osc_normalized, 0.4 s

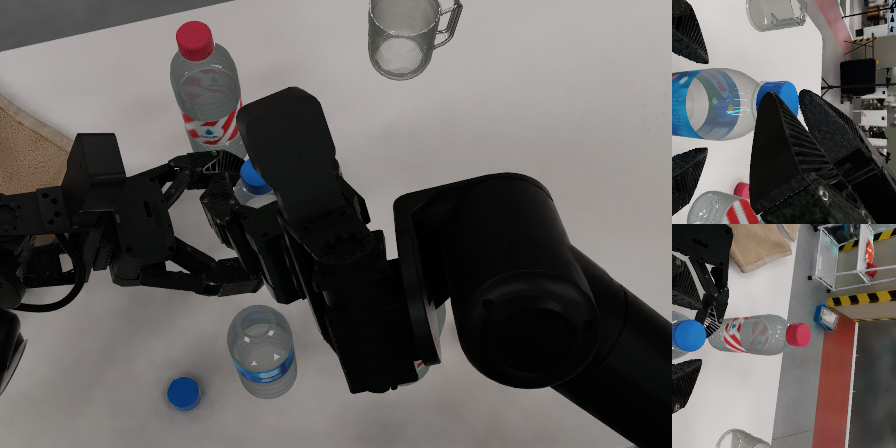R 503 -19 172, 78 14 -61, 18 -98 0, 47. L 502 -36 78, 5 -93 -37, -100 -5 0, 75. Camera 154 7 824, 40 -11 -91, -26 -96 0

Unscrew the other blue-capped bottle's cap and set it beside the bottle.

[0.005, 0.003, 0.002, 0.007, 0.005, 0.001, 0.61, -0.001, -0.004, -0.002, 0.006, -0.004, 0.001, 0.07]
